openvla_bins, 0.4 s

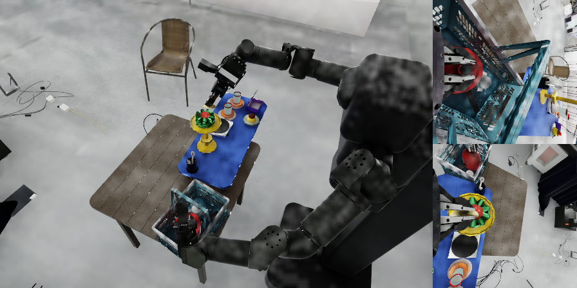R -32 -189 1187, -51 57 65, 20 -65 73, 11. L -131 327 1122, -10 -9 99, 99 -11 9, 26. Camera 1192, 0 -66 -75

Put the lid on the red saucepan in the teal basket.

111 140 132 129 126 125 0 128 128 128 128 128 128 0
